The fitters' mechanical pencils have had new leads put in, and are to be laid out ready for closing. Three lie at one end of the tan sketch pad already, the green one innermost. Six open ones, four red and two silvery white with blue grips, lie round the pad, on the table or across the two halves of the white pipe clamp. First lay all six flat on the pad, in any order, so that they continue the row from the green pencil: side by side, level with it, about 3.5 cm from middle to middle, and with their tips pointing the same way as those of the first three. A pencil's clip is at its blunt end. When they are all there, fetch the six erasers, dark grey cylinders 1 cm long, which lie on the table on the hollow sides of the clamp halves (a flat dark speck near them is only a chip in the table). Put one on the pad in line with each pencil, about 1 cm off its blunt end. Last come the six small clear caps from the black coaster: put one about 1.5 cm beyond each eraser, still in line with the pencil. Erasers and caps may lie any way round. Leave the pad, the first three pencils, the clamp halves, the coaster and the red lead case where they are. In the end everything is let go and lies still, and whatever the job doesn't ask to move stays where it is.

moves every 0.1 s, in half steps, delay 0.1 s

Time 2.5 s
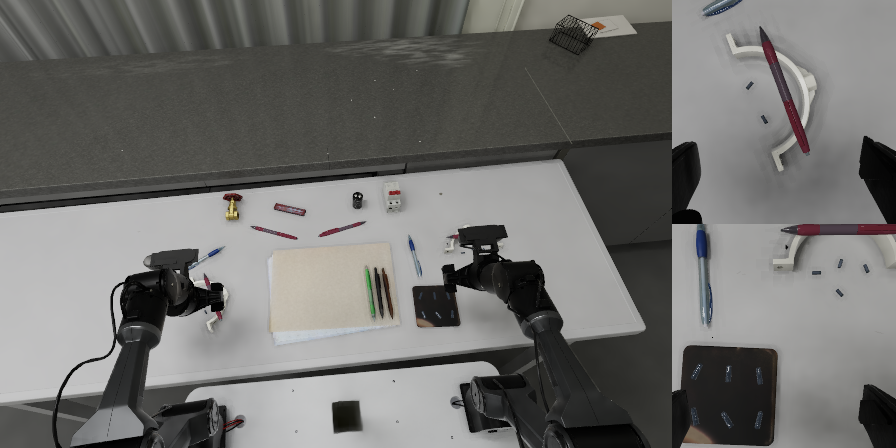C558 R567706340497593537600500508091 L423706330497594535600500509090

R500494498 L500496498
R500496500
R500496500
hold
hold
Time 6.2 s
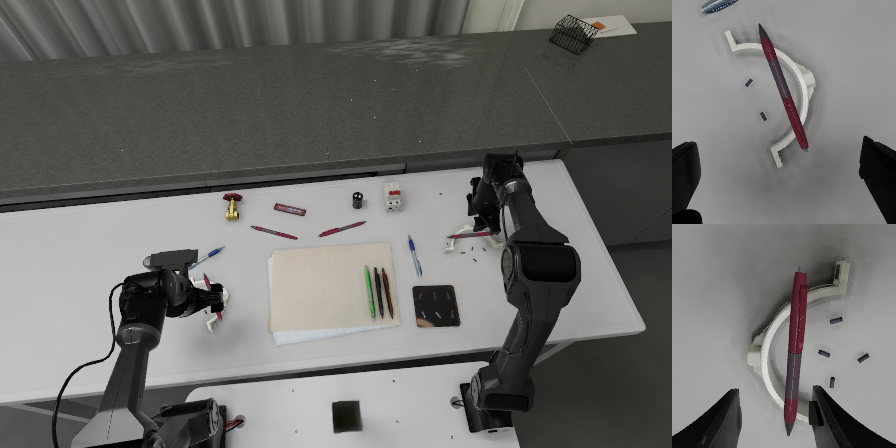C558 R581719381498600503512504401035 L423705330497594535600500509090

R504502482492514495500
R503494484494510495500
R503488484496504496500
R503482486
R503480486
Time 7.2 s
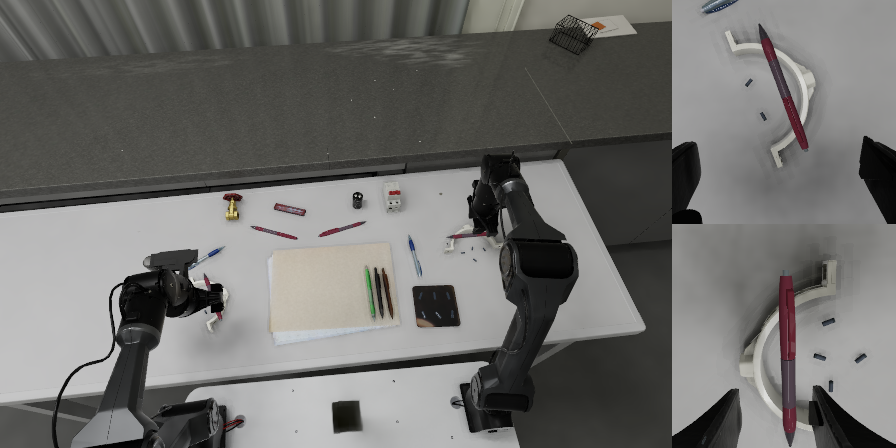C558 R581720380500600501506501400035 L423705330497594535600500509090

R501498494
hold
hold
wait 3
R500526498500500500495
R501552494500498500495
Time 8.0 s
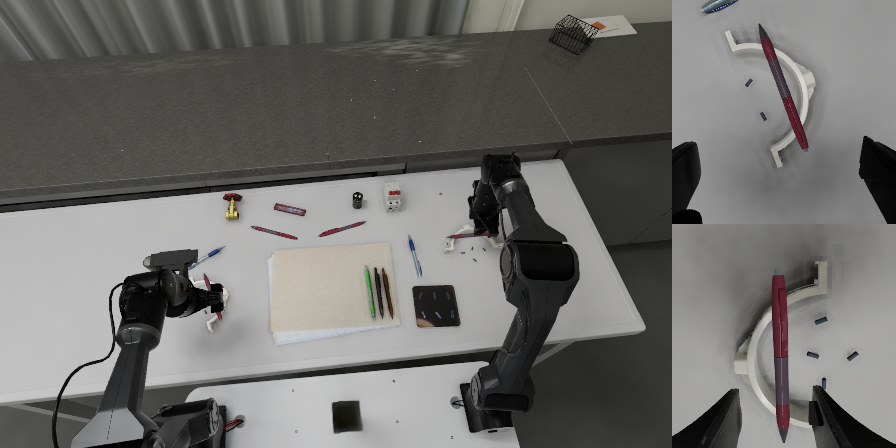C558 R581720378500600500506500400034 L423705330497594535600500509090

R500562498500498500490
R501560506502498500490
R501546508502498500493
R501534508
R501522506
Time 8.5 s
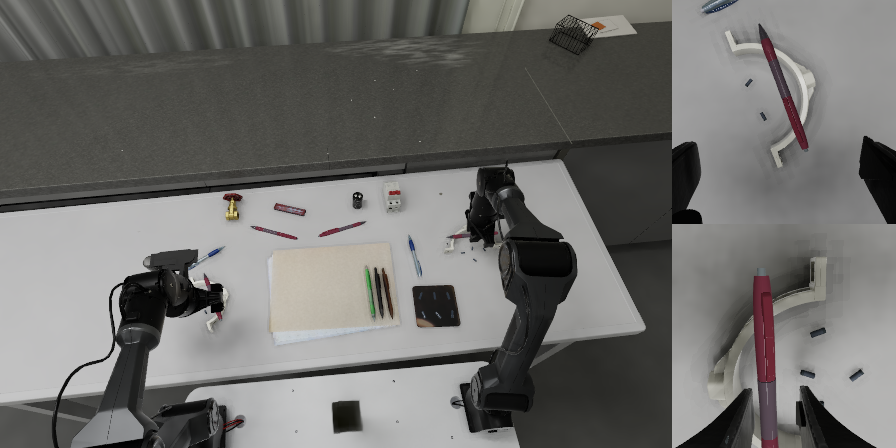C558 R581729377500600499507499400021 L423705330497594535600500509090

R501514506
R502512504
R502510504
R502510504500500500495
R502510504500500500495
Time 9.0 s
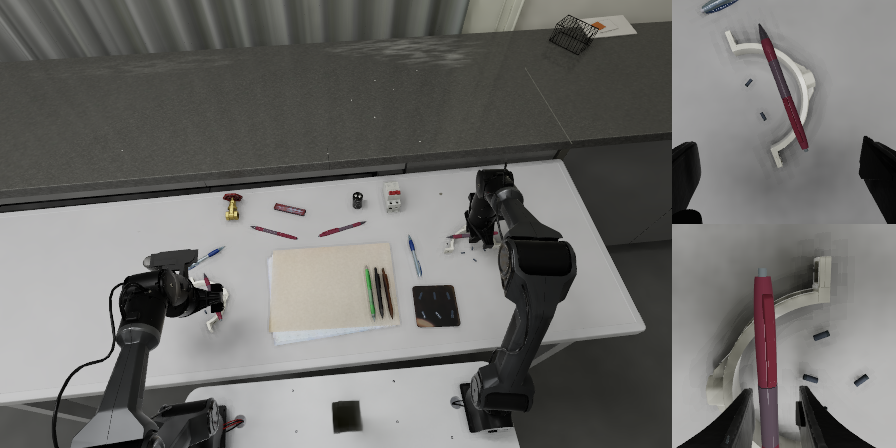C558 R581730377500600500507500400020 L423705330497594535600500509090

R502508504500500500491
R502504504500500500492
R502500502500500500494
R500500502500500500495
R502500502500500500495
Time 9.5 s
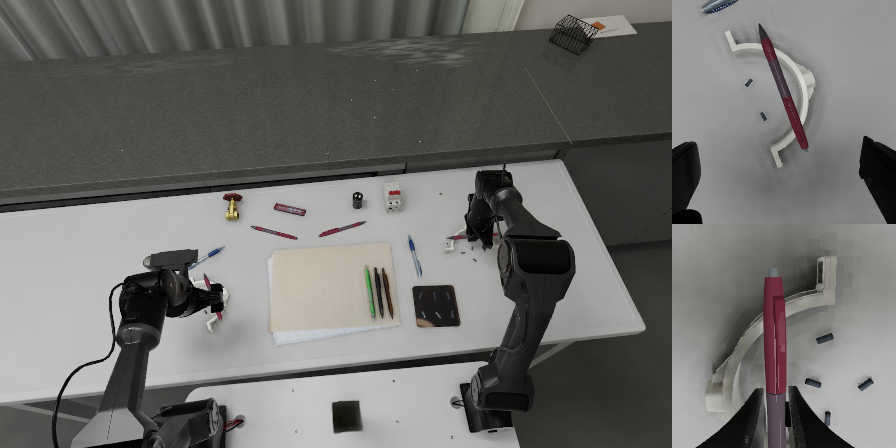C558 R581731377500600499507499400009 L423705330497594535600500509090

R500500502500500500495
R500484502500500500505 L500500504496498498495
R500468500 L499498510492494497495
R500456500 L501498514488492495490
R500448496 L501500514484490495490
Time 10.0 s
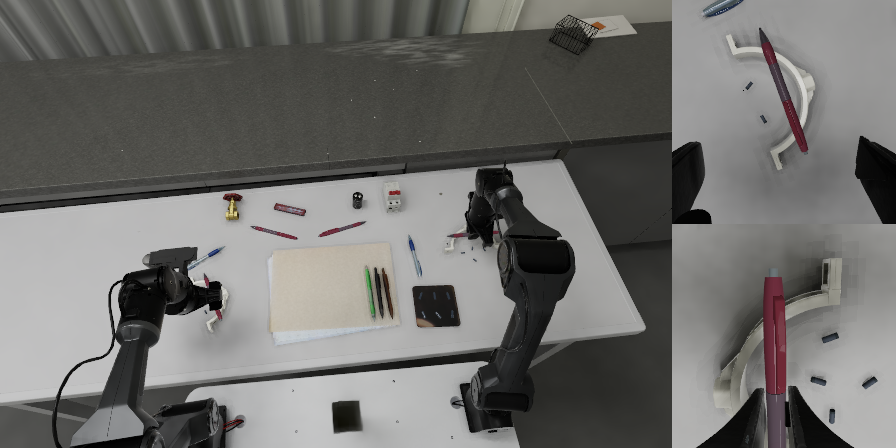C558 R581729378500600500507500400009 L423704332497594534599499511082

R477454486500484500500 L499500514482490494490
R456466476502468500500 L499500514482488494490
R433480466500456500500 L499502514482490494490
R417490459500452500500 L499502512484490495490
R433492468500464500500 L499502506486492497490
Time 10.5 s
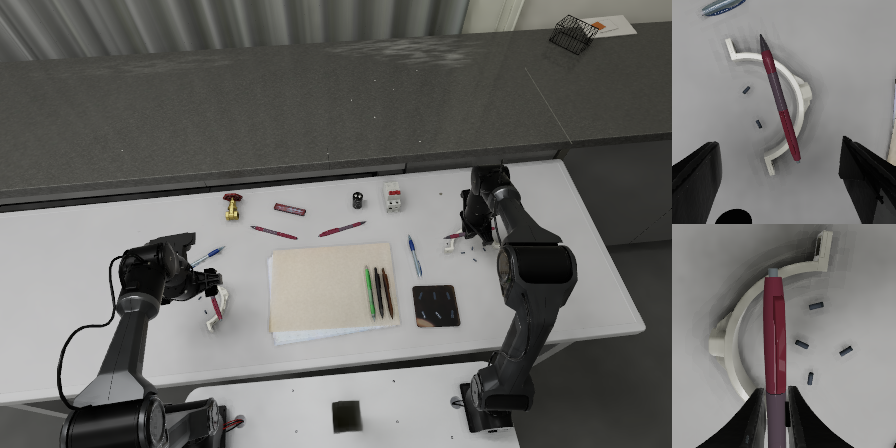C558 R575724374501600499523499403009 L423703336499597526599497516065

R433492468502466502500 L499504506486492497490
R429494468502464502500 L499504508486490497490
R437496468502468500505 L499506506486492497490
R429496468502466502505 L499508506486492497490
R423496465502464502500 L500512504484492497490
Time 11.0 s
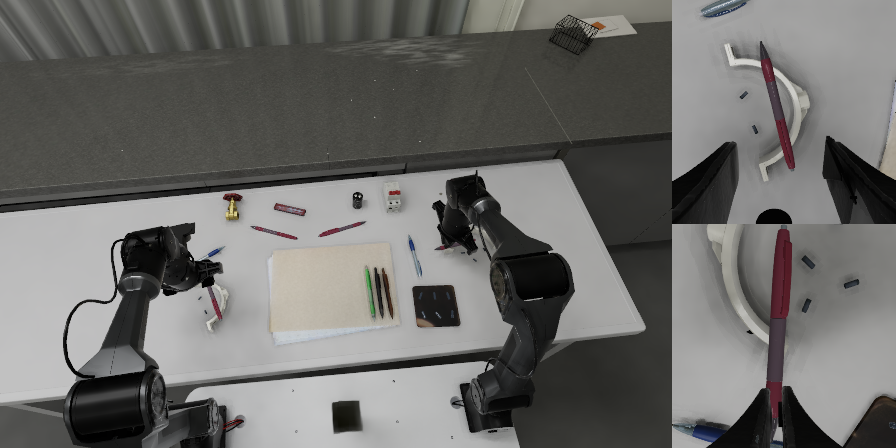C558 R562723368501600499547499411001 L423704340500598520598495521046

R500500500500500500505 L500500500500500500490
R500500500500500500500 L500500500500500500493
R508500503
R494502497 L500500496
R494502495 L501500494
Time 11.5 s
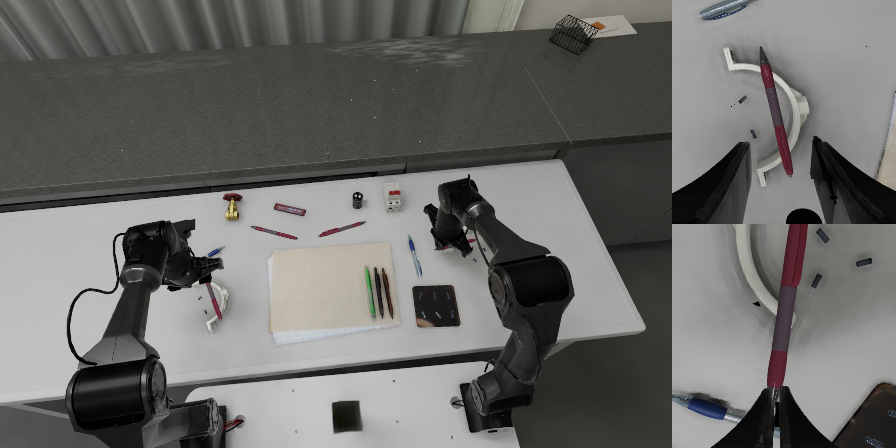C558 R559722367501600500552500415000 L422705341500598519597495523034

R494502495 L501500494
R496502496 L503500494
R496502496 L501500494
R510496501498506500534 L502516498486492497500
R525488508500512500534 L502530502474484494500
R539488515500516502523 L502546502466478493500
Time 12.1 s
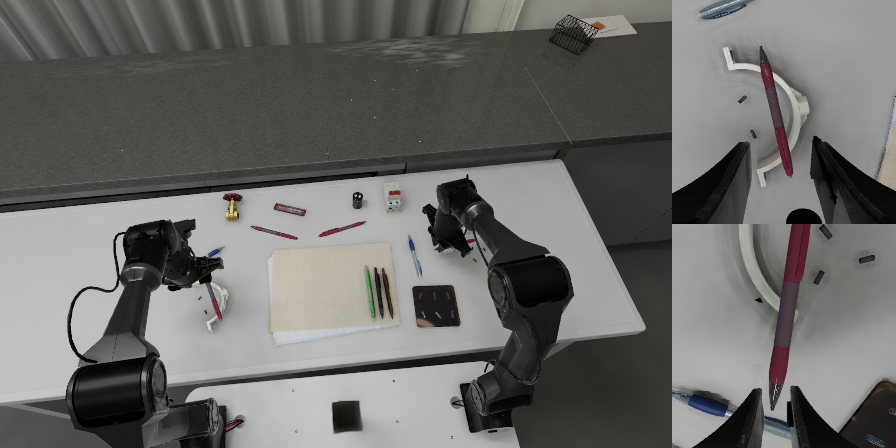C558 R559722367501600500552500415020 L422706342501599517597495524034

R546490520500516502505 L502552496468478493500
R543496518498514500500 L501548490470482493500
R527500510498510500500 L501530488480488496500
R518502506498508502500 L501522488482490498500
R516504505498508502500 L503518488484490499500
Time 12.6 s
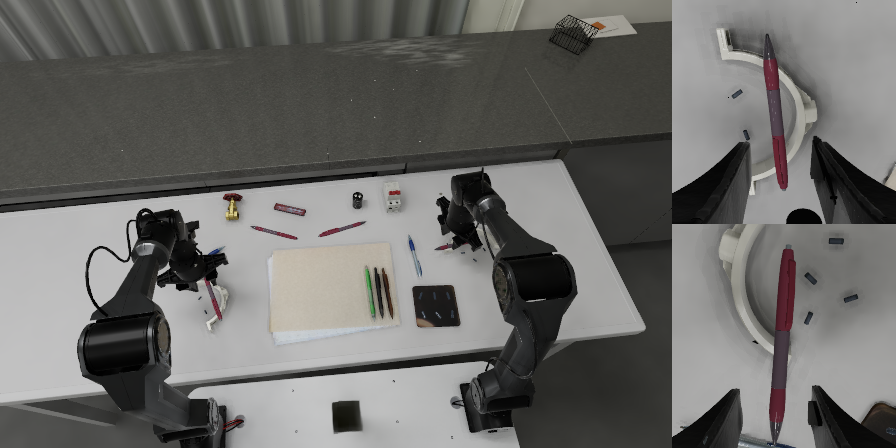C558 R566721370501600501545500411034 L422715343503600500593497535034

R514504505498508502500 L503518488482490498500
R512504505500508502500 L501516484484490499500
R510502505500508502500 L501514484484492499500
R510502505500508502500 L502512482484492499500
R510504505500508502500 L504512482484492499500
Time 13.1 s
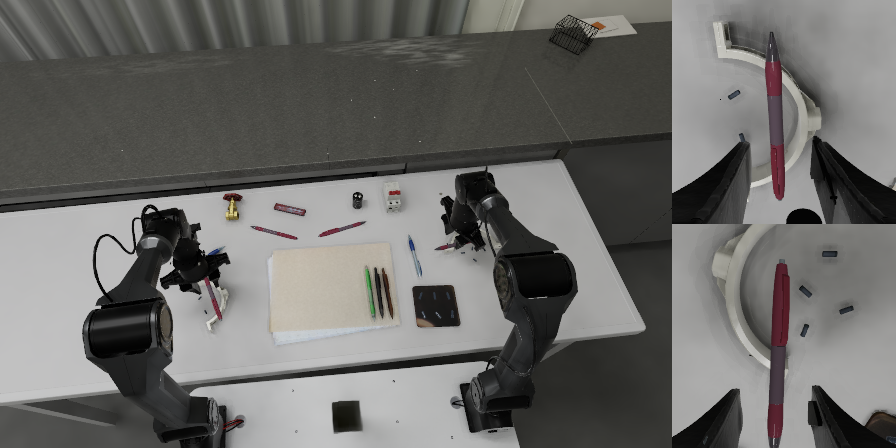C558 R568722371501600500542500409034 L422720344504600495592498540034

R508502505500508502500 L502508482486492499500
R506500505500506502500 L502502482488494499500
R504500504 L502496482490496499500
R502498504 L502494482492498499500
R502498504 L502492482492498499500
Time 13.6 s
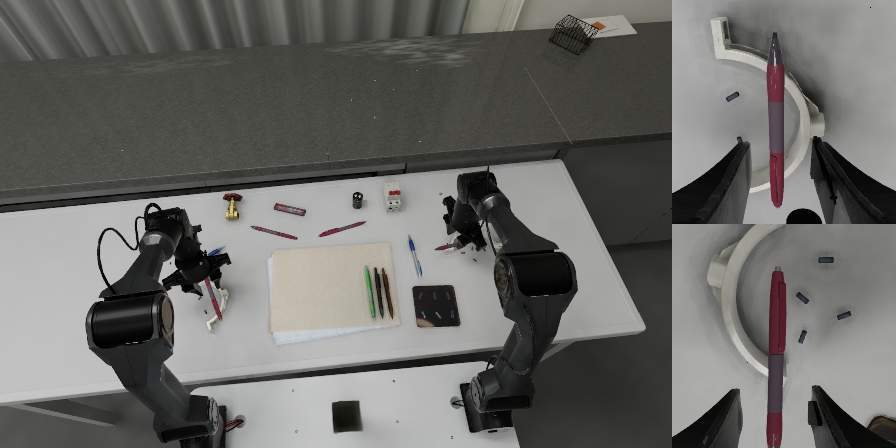C558 R569722371501600500541499409034 L422722344505600492591499543034

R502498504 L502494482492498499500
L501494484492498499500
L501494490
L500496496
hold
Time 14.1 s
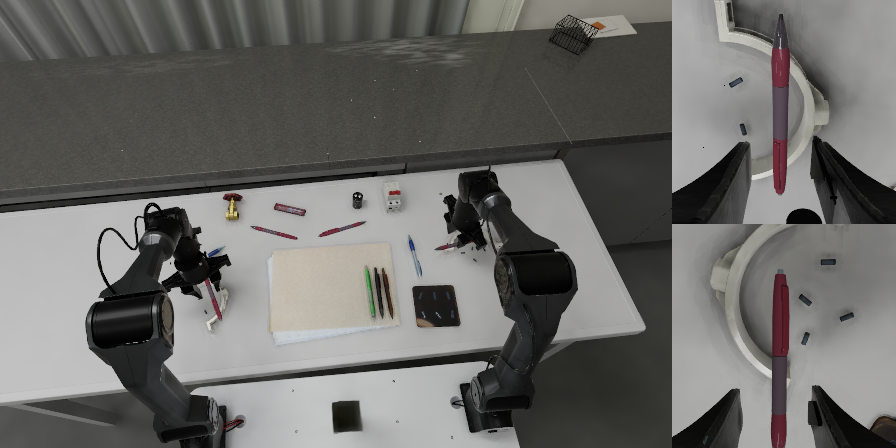C558 R569722372500600500540500408034 L423721342506599488590500543034

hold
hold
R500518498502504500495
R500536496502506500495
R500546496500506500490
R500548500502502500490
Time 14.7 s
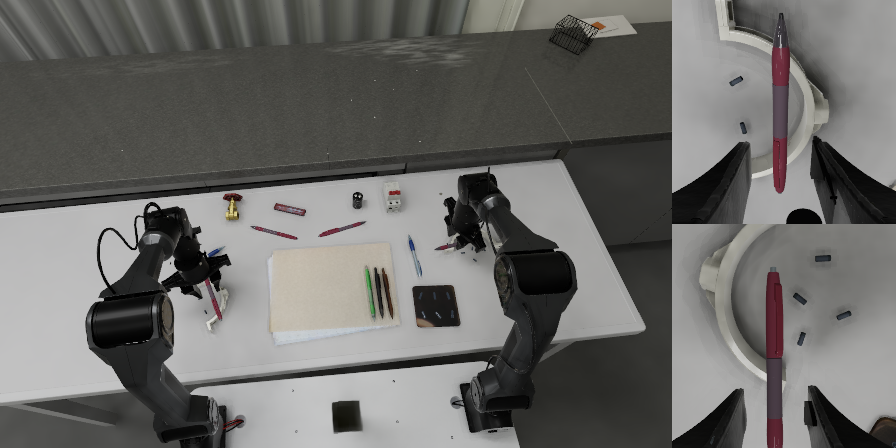C558 R569725371500600499537499407028 L423721342506599488590500544034

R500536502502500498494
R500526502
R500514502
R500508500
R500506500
